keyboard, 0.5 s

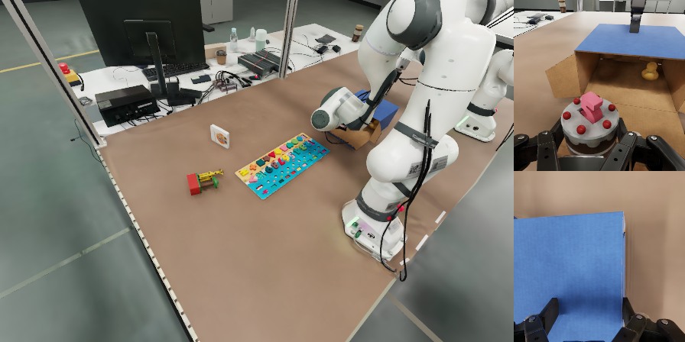R 691 635 1113, -17 97 -15, 73 22 65, 80. L 448 673 954, 51 50 69, 81 0 -59, 67. Camera 752, 6 75 66, 100 -8 0

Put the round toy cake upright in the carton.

L> d13 f5 e1 x41
